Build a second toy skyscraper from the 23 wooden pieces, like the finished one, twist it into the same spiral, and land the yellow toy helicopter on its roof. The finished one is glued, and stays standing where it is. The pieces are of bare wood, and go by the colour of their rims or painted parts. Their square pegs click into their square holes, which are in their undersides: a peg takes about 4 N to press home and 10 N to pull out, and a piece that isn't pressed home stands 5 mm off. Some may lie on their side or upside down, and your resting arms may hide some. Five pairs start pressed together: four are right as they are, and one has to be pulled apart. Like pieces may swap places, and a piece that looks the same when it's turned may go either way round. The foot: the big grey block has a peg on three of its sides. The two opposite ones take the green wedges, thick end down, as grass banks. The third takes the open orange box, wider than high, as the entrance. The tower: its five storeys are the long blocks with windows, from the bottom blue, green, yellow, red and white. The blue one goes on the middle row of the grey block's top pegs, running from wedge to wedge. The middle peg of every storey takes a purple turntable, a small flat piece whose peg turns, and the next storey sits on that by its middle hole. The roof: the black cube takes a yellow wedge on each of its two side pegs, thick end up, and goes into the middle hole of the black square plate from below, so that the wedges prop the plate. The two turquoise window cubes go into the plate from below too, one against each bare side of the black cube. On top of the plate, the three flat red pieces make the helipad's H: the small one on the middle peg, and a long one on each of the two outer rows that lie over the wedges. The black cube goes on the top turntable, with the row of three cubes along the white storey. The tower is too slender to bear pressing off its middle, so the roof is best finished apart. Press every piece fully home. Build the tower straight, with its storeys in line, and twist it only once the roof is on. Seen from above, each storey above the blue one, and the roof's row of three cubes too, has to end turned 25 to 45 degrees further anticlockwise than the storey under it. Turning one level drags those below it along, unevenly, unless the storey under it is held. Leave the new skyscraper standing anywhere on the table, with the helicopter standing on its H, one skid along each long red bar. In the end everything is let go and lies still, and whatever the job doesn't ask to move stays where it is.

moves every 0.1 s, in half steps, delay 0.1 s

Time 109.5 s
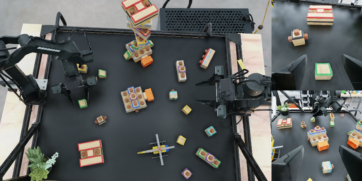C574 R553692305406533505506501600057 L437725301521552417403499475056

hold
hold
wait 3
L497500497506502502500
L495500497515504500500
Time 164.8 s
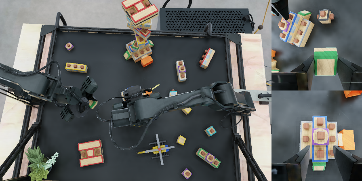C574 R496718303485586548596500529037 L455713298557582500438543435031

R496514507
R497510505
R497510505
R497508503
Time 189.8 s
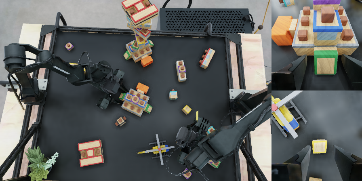C574 R546724264469594516545500589036 L484738311574558466458500409056

hold
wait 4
R500512500500500500521
R501522498500498500521
R501528498500498500514
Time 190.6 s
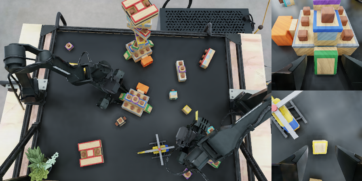C574 R546725264469594516545500589049 L485738311574558466458500409056

R500524500
R499520502
R500518500
R500518500
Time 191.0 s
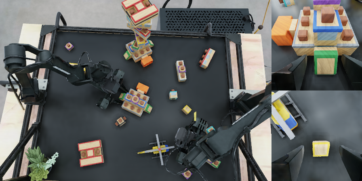C574 R546729264469594515545500590057 L485738311574558466458500409056

R501516498
R500516500
R500514500
R500512500
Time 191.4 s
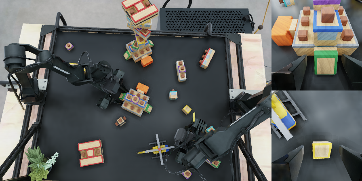C574 R546733264469594515544500590057 L485738311574558466458500409056

R500510500
R500510500
R502512501
R502512501
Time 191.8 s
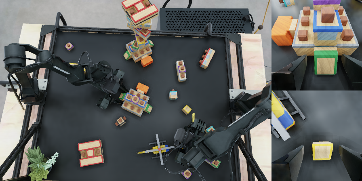C574 R546735264469594515544500590057 L485738311574558466458500409056

R500510500
R500510500
R500510500
R502512501
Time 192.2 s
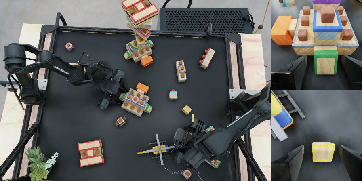C574 R546736264469594515544500590057 L484738311574558466458500409056

R500510500
R500508500
R502504501
hold
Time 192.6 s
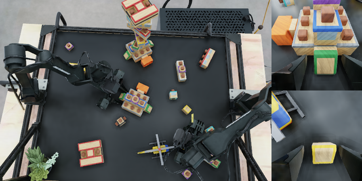C574 R546738264469594515544500590057 L484738311574558466458500409056

hold
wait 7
R500500500500500500460
R498498499500498500460
R498500499500500500460
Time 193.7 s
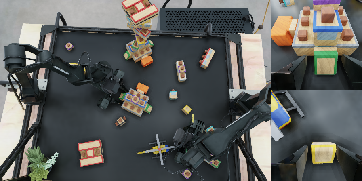C574 R546738264469594515544500590038 L485738311574558466458500409056

R500500500500500500470
R500500500500500500470
R498500499500500500470
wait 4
L495488503
L490478506
